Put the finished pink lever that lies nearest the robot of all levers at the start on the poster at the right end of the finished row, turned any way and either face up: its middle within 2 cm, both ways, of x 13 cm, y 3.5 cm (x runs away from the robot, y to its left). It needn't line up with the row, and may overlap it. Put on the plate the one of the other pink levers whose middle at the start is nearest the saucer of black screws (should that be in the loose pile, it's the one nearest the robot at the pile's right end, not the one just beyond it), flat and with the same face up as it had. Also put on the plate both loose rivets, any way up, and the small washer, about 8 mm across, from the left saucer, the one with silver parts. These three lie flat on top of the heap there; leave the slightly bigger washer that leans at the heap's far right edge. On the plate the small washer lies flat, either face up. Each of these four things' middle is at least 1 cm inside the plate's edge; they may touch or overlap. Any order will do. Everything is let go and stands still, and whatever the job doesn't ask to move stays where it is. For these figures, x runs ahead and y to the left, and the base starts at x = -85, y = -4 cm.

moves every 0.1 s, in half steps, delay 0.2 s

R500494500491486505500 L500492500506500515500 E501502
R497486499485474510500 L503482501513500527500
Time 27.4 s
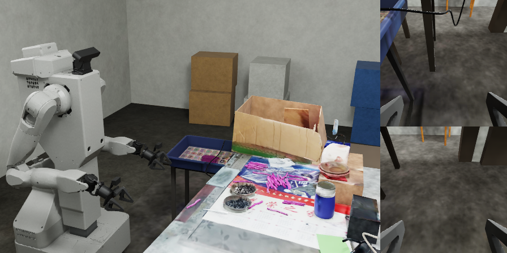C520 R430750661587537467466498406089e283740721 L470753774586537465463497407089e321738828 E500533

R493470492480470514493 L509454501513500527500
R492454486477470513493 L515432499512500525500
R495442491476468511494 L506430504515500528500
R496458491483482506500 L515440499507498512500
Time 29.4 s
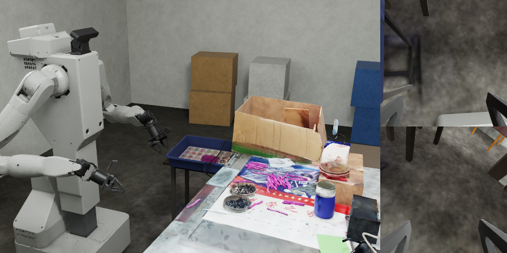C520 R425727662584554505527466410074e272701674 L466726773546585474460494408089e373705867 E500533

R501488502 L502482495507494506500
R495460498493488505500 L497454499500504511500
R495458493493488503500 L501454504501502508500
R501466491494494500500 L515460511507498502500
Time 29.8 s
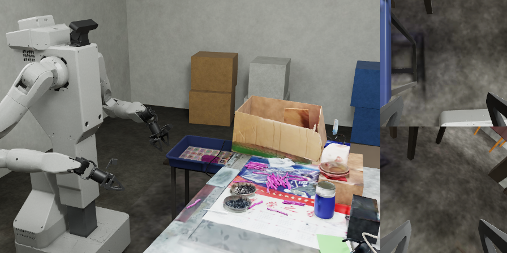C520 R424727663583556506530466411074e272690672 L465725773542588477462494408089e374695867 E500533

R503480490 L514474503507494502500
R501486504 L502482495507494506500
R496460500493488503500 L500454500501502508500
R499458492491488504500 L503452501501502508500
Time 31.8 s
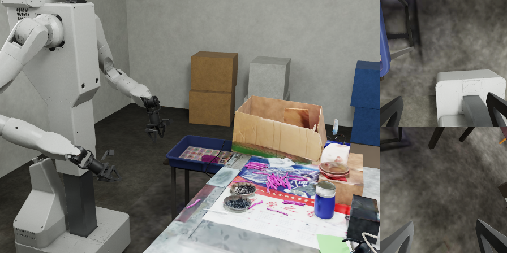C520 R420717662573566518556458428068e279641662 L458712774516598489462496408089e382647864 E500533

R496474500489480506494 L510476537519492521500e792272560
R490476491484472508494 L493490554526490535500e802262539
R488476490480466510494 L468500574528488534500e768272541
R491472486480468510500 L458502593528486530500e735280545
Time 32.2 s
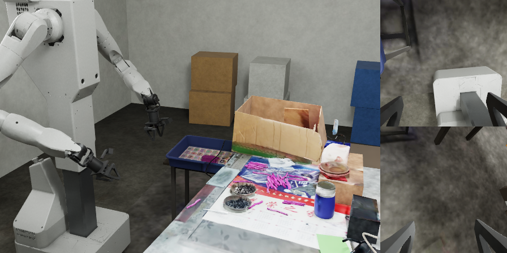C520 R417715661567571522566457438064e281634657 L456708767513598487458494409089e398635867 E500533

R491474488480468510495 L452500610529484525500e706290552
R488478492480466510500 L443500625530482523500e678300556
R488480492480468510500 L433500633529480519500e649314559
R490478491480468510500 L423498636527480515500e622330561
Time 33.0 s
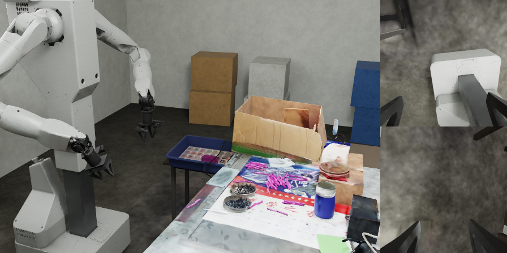C520 R409711657542587526591461484050e287621638 L442710770500600494458495409089e422615872 E500533

R496482491482468509500 L440484572509488501500e521432539
R498484490482468509495 L454482543504494499500e510456526
R499486492482468509495 L478482515
R497492497482466509494 L485484499
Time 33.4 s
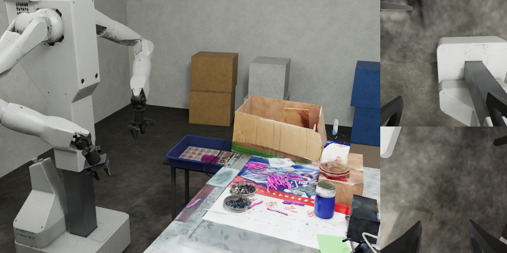C520 R405711657526594522595471510048e291619633 L426710785496600502463500407089e426605878 E500533

R499492496482466509500 L475488503
R502492495482468509495 L472490504
R505494496484470508500 L485490506
R509492501491482504500 L501490502
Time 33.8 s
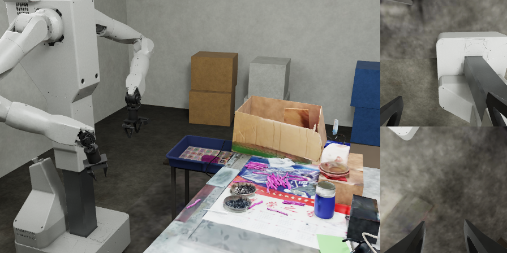C520 R401712656512598515592483536041e295617631 L419709785497600501463500407089e426603879 E500533

R509494501491482504500 L501490502
R503500501488476507500 L496492501
R506498504489478506500 L498492501
R510498505491478504494 L502492499
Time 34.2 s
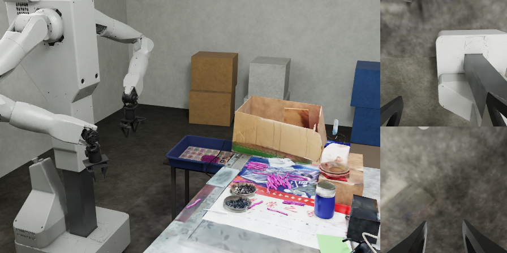C520 R399712655504600507585493552039e299618630 L416709786497600501464500407089e426602880 E500533

R510500503489474506494 L502490499
R508500503493480505500 L502490499
R513500506497474499500 L508490499
R510504503499464498500 L510492498
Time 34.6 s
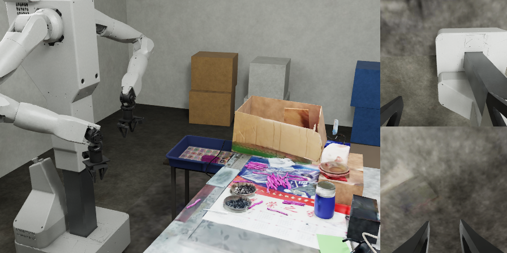C520 R399713654498600500577501563033e302619629 L413709787497600501463500407089e426602880 E500533

R508502503501436497500 L512492498
R510496503501410497500 L512492498
R511488494499400498500 L514492497
R515484488499402498500 L514492497
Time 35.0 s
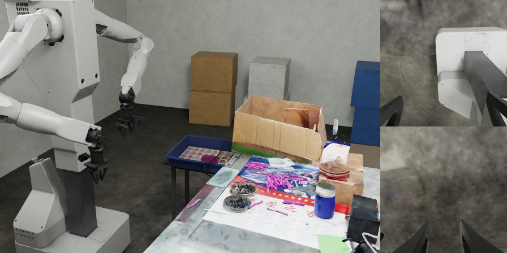C520 R399716657499600501539500592033e305617627 L412709787497600501463500407089e426602880 E500533

R514486491499398498500e584404423 L514492497
R513486489497378499500e601388417 L510492498
R511484485497350499500e614376416 L506494498
R506482483496324501500e649344409 L504496499
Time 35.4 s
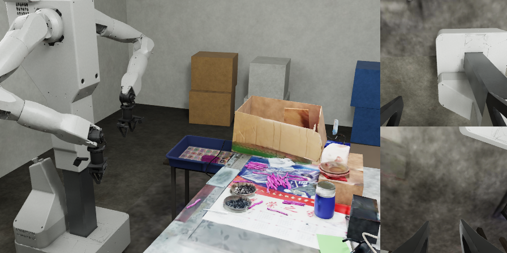C520 R400716658500600501500499600033e310611622 L414709787498600501464500407089e426601880 E500533

R496484478495340504500e634356419 L502496499
R487484473494354507500e620366427 L502496499
R483484466493368509500e605376434 L502496499
R476482460493382509500e591386442 L504496499
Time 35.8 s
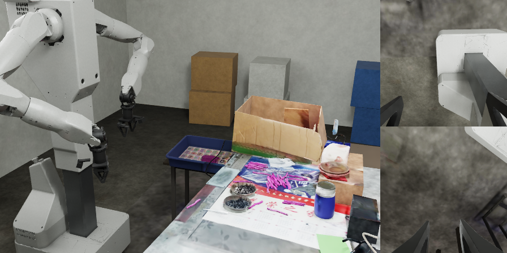C520 R403716660505600502475499597033e317606618 L414708787498600501464500407089e426601880 E500533

R475482456492396512500e577396449 L502496499
R474482454492412512500e565408456
R475482456492426512500e552422463 L502496499
R480482458491440510500e542434471 L502496499
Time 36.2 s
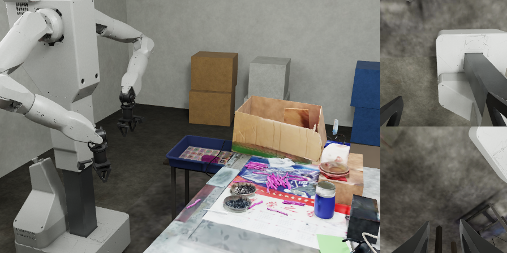C520 R403716661504600503451500587033e323600614 L414708787498600501464500407089e426601880 E500533

R488482462492456507500e530448478
R498482471495470504500e521464483
R510482481498484501500e514478491
R519484495
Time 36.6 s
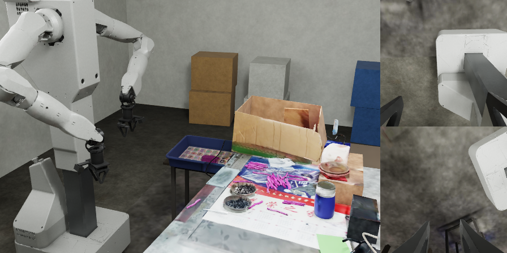C520 R398716656498600500432499573033e327594611 L414708787498600501464500407089e426601880 E500533

R519490504
R511494506
R507494508
R507494506
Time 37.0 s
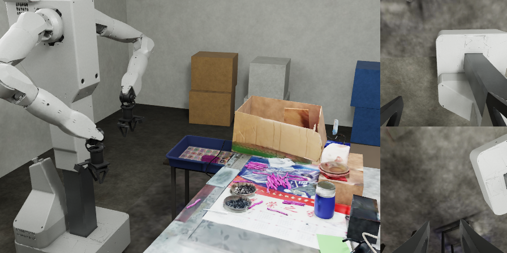C520 R400715654499600500431500572033e329591610 L414708787498600501464500407089e427601880 E500533

R507494506
R507496508
R507494508
R507494508
R507496508
R507496508
R507494508
R507494508
R507496506
R507496506 B505500500
R507494508 B510500500
R507494508 B515500500
R507494508 B518500500
R507494508 B519500500
R507494506 B519500500
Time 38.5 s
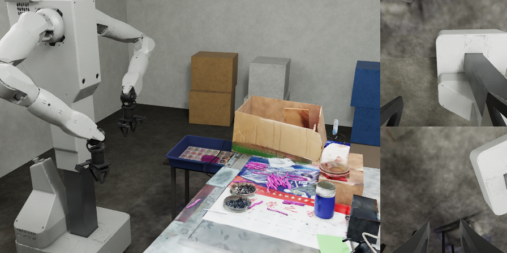C520 R402715653499600500431499572033e331591609 L416708786498600501464500407089e429601880 E500533

R506496504 B519500500
R503496503 B520500500
R503496503 B520500500
R503496501 B520500500
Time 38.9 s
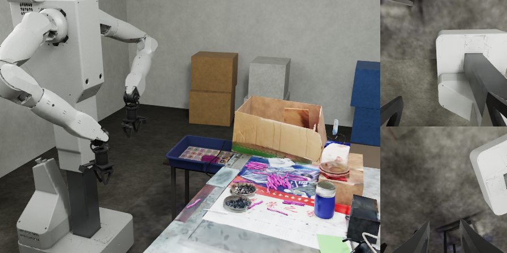C520 R406715651499600500431499572033e335591608 L421708784498600501464500407089e433601878 E500533

R503496501 B520500500
R503496501 B519500500
R501496502 B519500500
R501496502 B519500500
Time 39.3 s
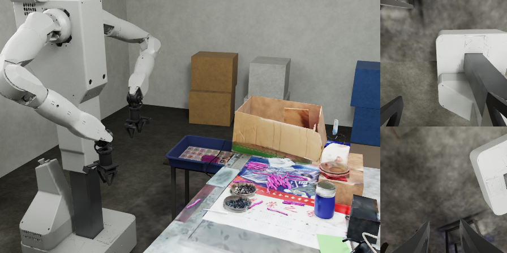C520 R411715650499600500431499572033e339591606 L425708783498600501464500407089e438601876 E500533

R501496502 B519501500
R503496501 B520501500
R503496501 B520501500
B520501500
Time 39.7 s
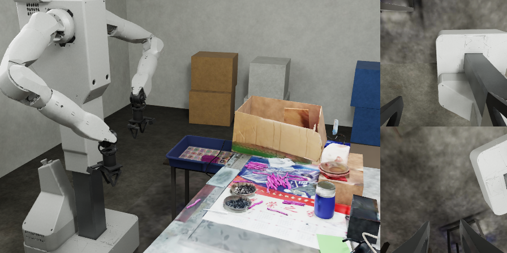C520 R415715648499600500431499572033e344591604 L429708781498600501464500407089e442601875 E500533

B520501500
B519501500
B519501500
B519501500
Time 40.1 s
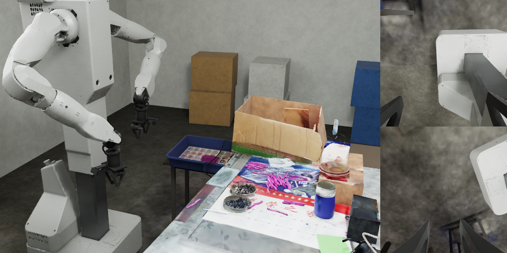C520 R421715646499600500431499572033e349591602 L435708779498600501464500407089e447601873 E500533

B519501500
B520501500
B520501500
B520501500
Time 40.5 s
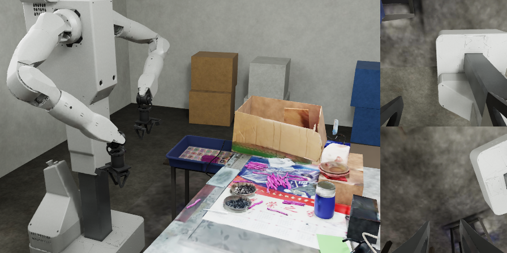C520 R425715645499600500431500572033e354591601 L439708777498600501464500407089e452601871 E500533

B520501500
B519501500
B519501500
B519501500
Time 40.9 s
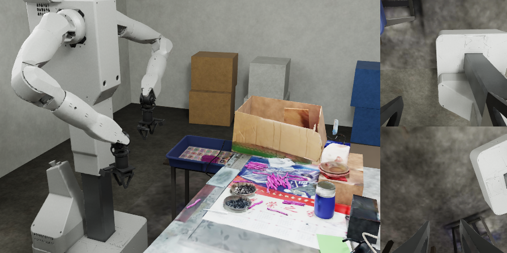C520 R430715643499600500431500572033e359591599 L444708775498600501464500407089e456601869 E500533

B519501500
B520501500
B520501500
B520501500
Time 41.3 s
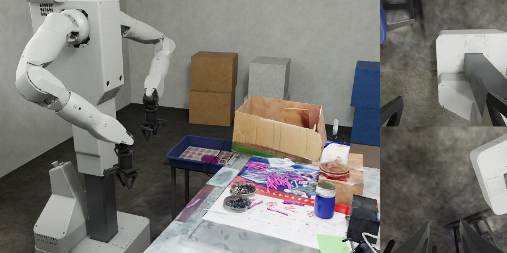C520 R434715641499600500431500572033e363591597 L448708774498600501464500407089e461601867 E500533

B520501500
B519501500
B519501500
B519502500
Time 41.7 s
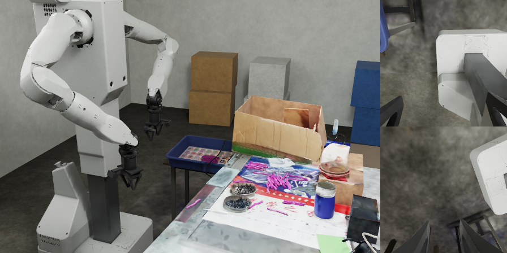C520 R439715639499600500431500572033e368591595 L453708772498600501464500407089e466601866 E500533

B520502500
B520502500
B520501500
B520501500
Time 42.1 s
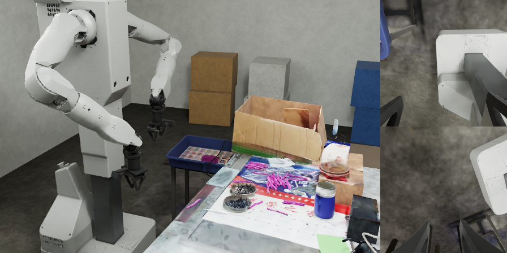C520 R444715638499600500431500572033e372591594 L458708770498600501464500407089e470601864 E500533

B519501500
B519501499
B519501500
B519501500
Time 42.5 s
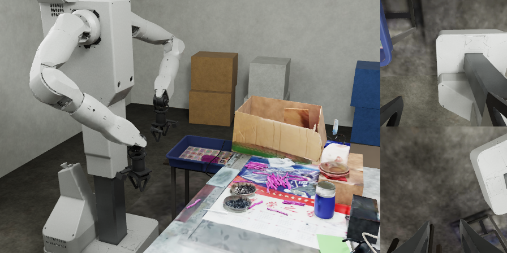C520 R448715636499600500431500572033e377591592 L462708769499600501464500407089e474601862 E500533

B520501500
B520501500
B520501500
B520501500
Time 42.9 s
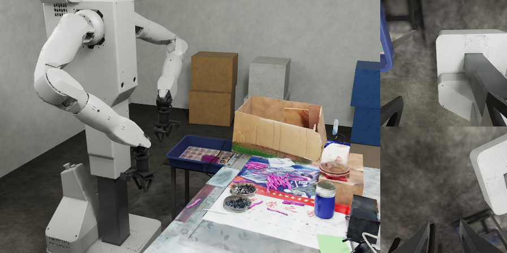C520 R452715634499600500431500572033e381591591 L466708767499600501464500407089e479601861 E500533

B519501500
B519502500
B519502500
B519502500
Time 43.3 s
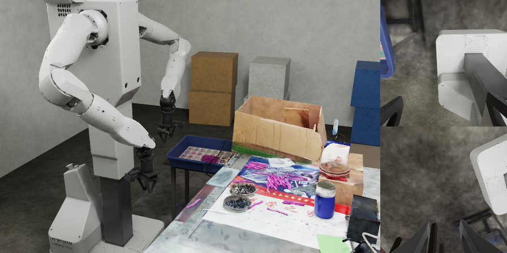C520 R457715632499600500431500572033e386591589 L472708765499600501464500407089e484601859 E500533

B520501500
B520501500
B520501500
B520501500
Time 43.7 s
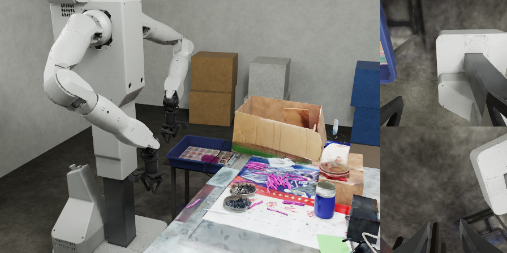C520 R462715631499600500431500572033e391591587 L476708763499600501464500407089e489601857 E500533

B519501500
B519501500
B519501500
B520501500
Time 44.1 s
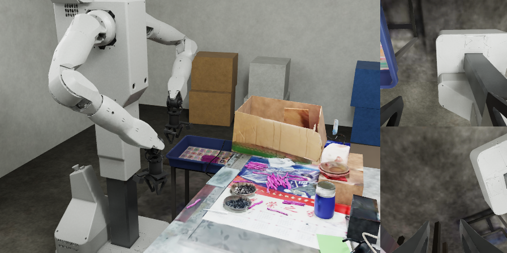C520 R467715629499600500431500572033e395591585 L481708762499600501464500407089e493601855 E500533

B520501500
B520501500
B520501500
B519502500
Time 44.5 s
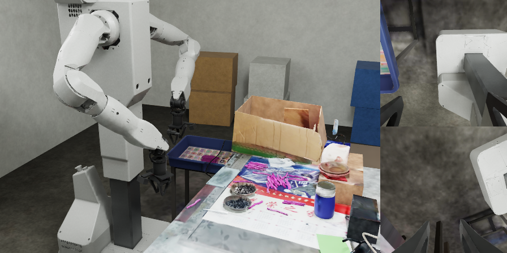C520 R471715627499600500431500572033e400591583 L485708760499600501464500407089e498601854 E500533

B519502500
B519502500
B519501500
B520501500
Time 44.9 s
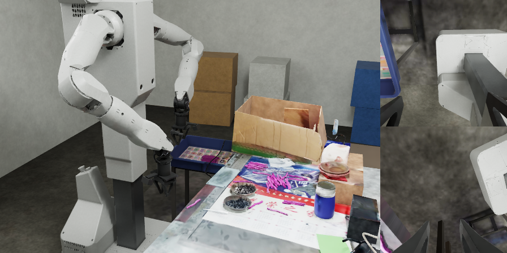C520 R475715626499600500431500572033e404591582 L489708758499600501464500407089e502601852 E500533

B520501500
B520501500
B520501500
B519501500
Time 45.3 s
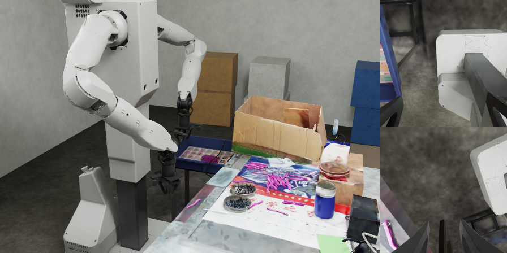C520 R480715624499600500431500572033e409591580 L494708757499600501464500407089e507601850 E500533

B519501500
B519501500
B519501500
B520501500
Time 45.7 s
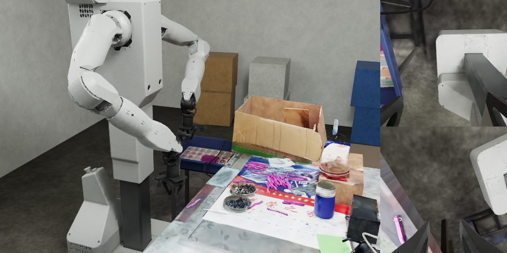C520 R485715622499600500431500572033e413591579 L499708755499600501464500407089e511601849 E500533

B520501500
B520502500
B520502500
B519502500
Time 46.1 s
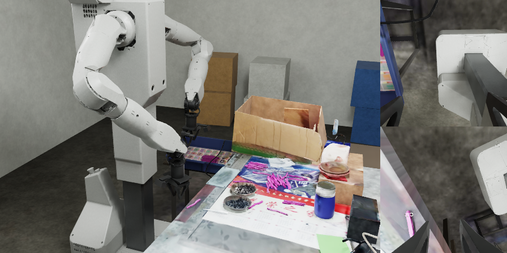C520 R489715621499600500431500572033e418591577 L503708753499600501464500407089e516601847 E500533

B519501500
B519501500
B520501500
B520501500
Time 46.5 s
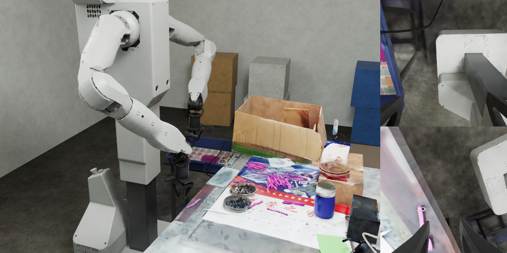C520 R494715619499600500431500572033e423591575 L508708751499600501464500407089e521601845 E500533

B520501500
B520501500
B514501500
B509501500
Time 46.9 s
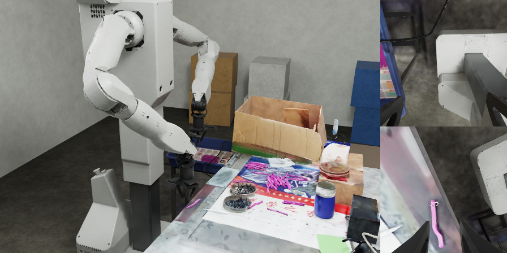C520 R499715617499600500431500572033e427591573 L513708750499600501464500407089e525601843 E500533

B505501500
hold
hold
hold
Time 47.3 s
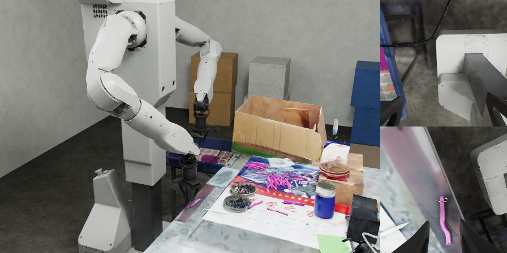C520 R501715616499600500431500572033e430592573 L515708749499600501464500407089e527601843 E500533

hold
R503502501
R505508502
R506508504
R507508506497500499500
R506510504
R502510506
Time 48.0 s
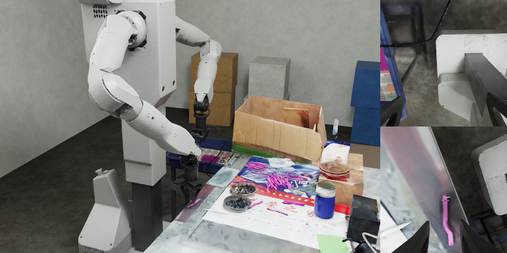C520 R503716617500600499430501572033e431593573 L515708749499600501464500407089e528601842 E500533

R501510504
R500512500
R500510500
R499510503
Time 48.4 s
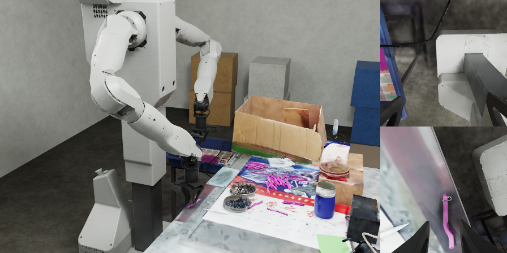C520 R503718617500600499430501572033e433594574 L515708749499600501464500407089e528601842 E500533

R499512503
R499508503
R498510501
R498512501
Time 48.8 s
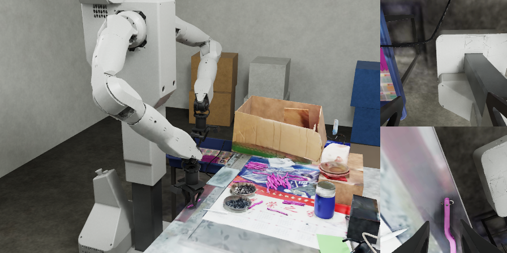C520 R504720617500600498430501572033e433595574 L515708749499600501464500407089e528601842 E500533

R498510501
R497504503
R499502503
R498504501
